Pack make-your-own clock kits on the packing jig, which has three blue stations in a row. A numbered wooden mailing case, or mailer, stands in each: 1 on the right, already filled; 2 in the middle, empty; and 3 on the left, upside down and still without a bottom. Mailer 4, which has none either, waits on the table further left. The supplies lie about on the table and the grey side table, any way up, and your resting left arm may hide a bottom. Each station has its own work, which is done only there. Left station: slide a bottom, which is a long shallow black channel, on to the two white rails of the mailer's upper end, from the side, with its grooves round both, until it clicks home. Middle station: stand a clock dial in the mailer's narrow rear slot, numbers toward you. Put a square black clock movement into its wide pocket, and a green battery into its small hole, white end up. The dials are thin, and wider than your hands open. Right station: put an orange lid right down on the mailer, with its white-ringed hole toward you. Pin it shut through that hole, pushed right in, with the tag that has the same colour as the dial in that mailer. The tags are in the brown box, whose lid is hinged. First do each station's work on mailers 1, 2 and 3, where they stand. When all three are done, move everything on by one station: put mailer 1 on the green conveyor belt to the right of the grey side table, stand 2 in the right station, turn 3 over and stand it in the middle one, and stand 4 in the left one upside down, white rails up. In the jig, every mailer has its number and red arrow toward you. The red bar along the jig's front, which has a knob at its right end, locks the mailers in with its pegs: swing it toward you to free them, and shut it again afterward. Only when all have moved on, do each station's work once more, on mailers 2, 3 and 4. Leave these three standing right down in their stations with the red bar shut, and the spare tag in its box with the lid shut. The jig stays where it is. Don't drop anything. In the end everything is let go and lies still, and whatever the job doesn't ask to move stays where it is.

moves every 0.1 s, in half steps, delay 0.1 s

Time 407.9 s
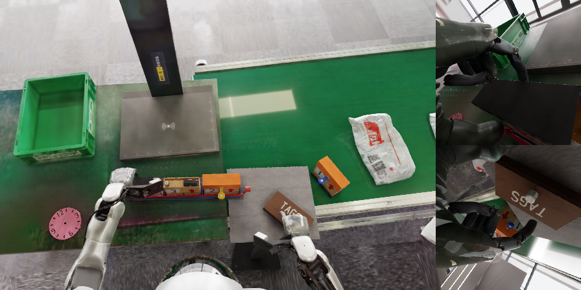C564 R559798301508600503485498599088e600767217 L416791345500600501501501400052e395761257

L512500501
L512498501
L512498501e522508499
L512500501e524508499
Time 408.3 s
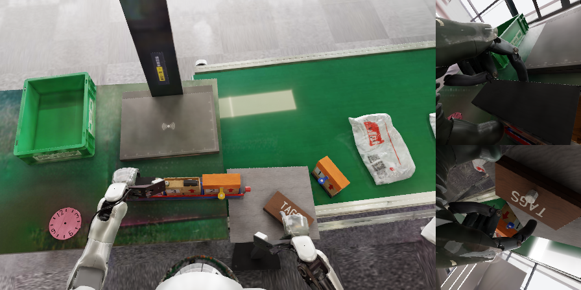C564 R559798301508600503485498599088e600767217 L418791345500600501501501400052e396761257

L514500498
L508500499
L508500501
L510500501
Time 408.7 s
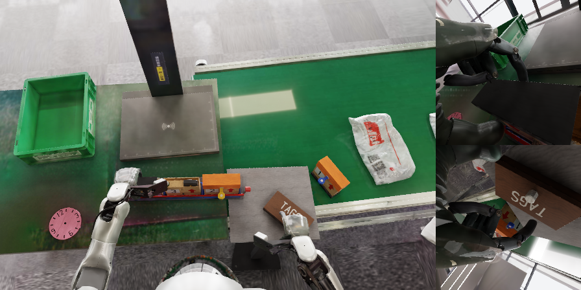C564 R559798301508600503485498599088e600767217 L420791345500600501502501400052e399762257

L512500501
L514500500e522506499
L512500501e522506499
L512500499
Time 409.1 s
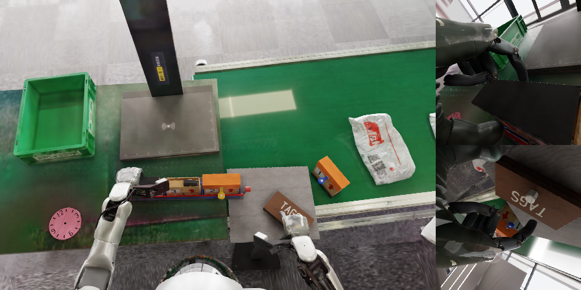C564 R559798301508600503485498599088e600767217 L422791345499600501501501400052e401763257

L506500499
L506500499
L506500499
L506500499
L506500499
L504500500
L504500500
L504500500
L504500500
L504502500
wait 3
L504500500498502498528
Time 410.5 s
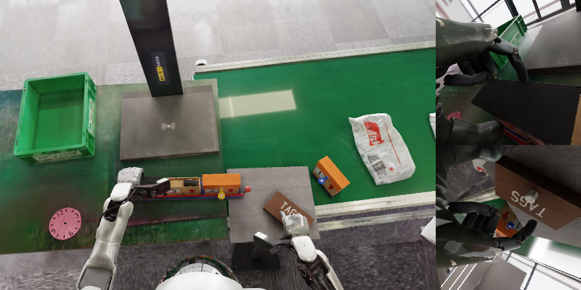C564 R559798301508600503485498599088e600767217 L423790345500600501502501400052e403763257

L504500500498502498528
L502502500500502498522
L494502501500498502505
L494502499
